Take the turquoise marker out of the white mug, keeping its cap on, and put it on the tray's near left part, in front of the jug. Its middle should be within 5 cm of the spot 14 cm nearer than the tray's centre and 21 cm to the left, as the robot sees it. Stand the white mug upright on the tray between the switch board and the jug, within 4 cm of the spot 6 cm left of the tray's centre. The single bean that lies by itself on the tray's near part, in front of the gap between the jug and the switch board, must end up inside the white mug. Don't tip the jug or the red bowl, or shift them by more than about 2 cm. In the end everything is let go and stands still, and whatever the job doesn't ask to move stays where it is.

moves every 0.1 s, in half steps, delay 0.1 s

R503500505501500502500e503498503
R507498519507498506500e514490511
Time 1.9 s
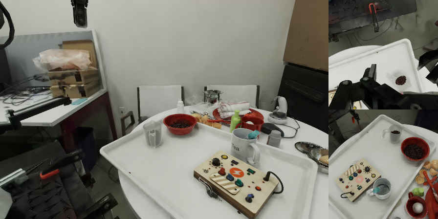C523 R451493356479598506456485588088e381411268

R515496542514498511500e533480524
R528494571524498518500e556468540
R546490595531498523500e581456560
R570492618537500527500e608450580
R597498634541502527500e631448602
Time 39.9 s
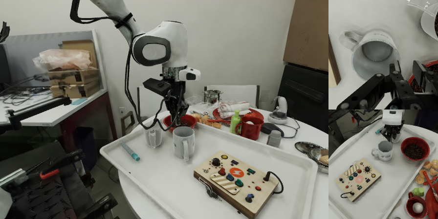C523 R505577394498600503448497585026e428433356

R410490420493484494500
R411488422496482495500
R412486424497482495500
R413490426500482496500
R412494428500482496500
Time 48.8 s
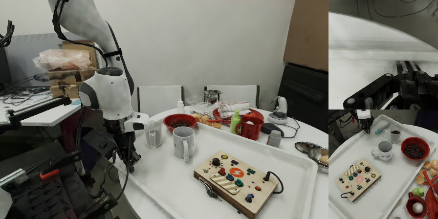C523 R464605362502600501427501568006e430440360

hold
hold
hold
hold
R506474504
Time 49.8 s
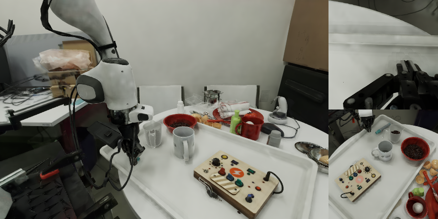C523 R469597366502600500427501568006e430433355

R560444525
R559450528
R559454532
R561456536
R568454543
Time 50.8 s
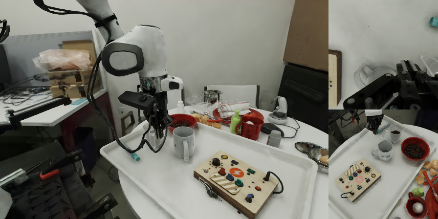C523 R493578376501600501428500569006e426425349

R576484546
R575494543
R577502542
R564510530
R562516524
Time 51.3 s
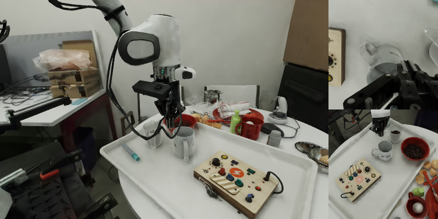C523 R503574382501600503428498569006e428426349

R558520521
R557518522
R554518521
R549516521
R546516518
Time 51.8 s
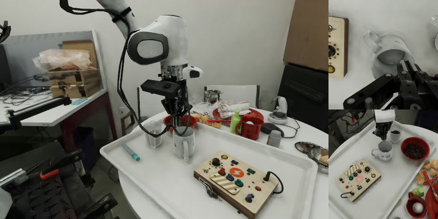C523 R508574385501600503428499569006e430429352

R543516517
R543516517
R541516516
R537516514
R531516510
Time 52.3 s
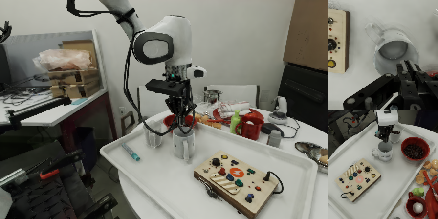C523 R511575386501600503428499569006e431430353

R526516508
R523514507
R523514507
R524514509
R521514508
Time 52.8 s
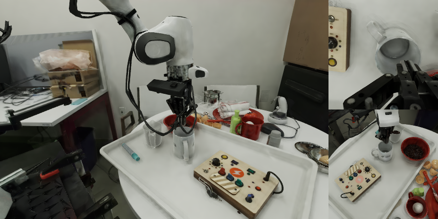C523 R513575387501600502428500569006e432432354

R514512507
R507508506
R500504504
R497500503
R496496502
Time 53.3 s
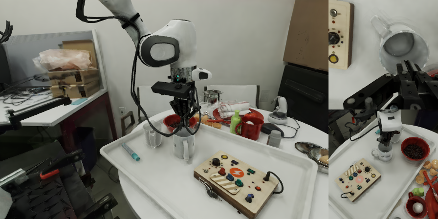C523 R515577387501600500427501569006e433434355

R496494500
R497494499
R497496499
R497496499
R497496499
R497496499
R497496499
R497496499
R497496499
R497496499
R497496497
R497498497
R496500495
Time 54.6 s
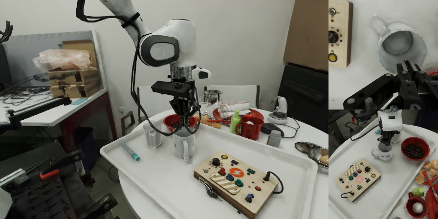C523 R515577388501600501427500569006e433434355

R496500495
R497500497
hold
hold
hold
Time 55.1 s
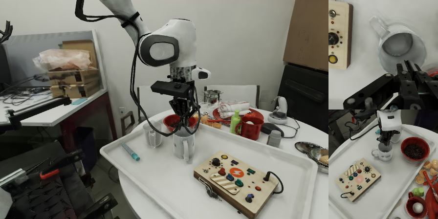C523 R515576387501600501427500569006e433434354

hold
R495512489
R492524477
R493554479
R498578486
R506574495
R514568496
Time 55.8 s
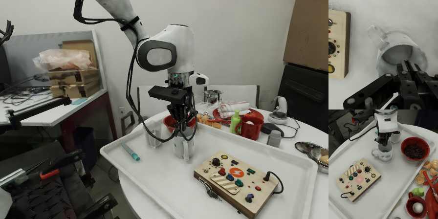C523 R511583384499600501428499569006e435435355

R520560500
R523544507
R525532511
R526524512502500495514
R523520511502500495509
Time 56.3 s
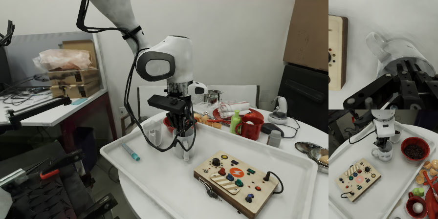C523 R511588384500600500428500569006e437439357

R519520509501500497508
R512516503
R509510500
R504504500
hold
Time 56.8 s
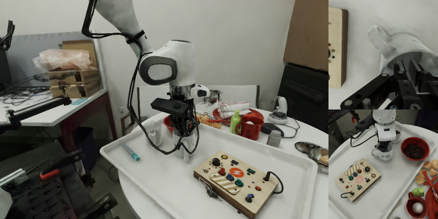C523 R514591384501600500428501569014e438441358

R496494502
R496494500
R496494500
R496494500
R496494500
R496450500
R496404500
R496366502
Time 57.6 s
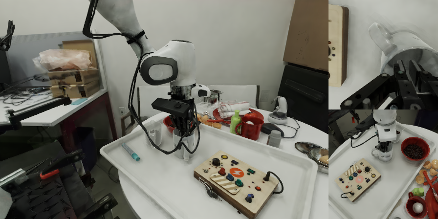C523 R516588386502600501427501569014e437439357

R488346499
R489344505
R493350508
R487396501497502503500
R484442494495502504500
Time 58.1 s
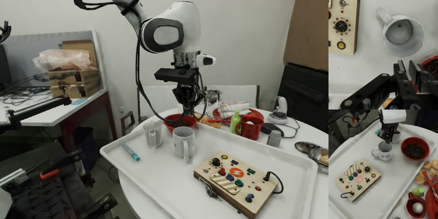C523 R519561390503600504427500568014e431428351

R481478487495504503540
R480498481492504502540
R482502480490504502540
R484500483492502502540
R488498488494502501540
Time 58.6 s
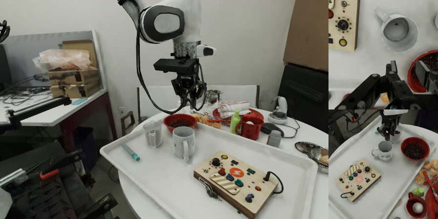C523 R518559389502600503427499568039e429425348

R492496493496502502540
R496496495498500501536
R499496498500500500527
R500496500500500500519
R498496501501500502510
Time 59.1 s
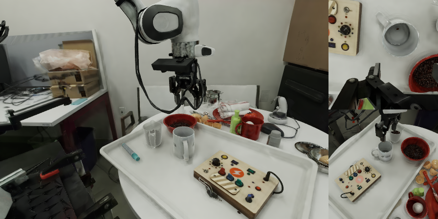C523 R517559388502600500428501569082e428425348

R499498503
hold
hold
hold
hold
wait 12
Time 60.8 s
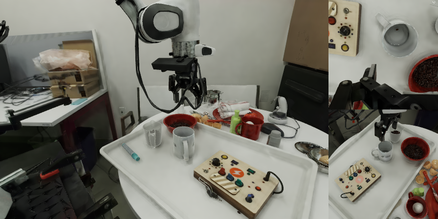C523 R517559388501600500428500569088e429425348

hold
hold
hold
hold
hold
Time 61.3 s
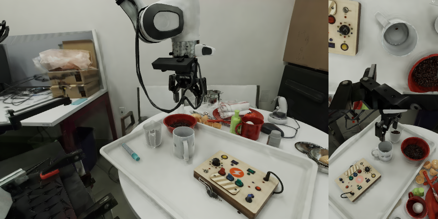C523 R517559388501600501428500569088e429425348

done
